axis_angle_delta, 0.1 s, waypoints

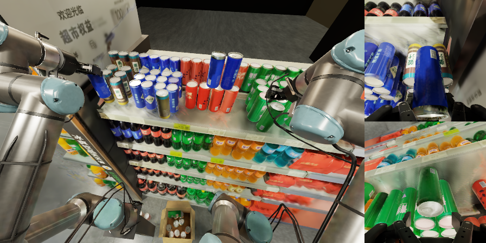R 351 -342 166, 55 -20 -81, 35 94 1, 73. L 425 411 204, 74 -7 -67, 9 100 0, 57. Camera -79 5 502, 67 4 -75, 8 -100 2

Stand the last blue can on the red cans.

right position: 0.0 0.0 0.0; rotation: -0.19 0.78 -0.59 0.4; gripper: 7.3
left position: -0.3 -1.5 8.4; rotation: -0.88 0.21 -0.43 0.3; gripper: 1.7
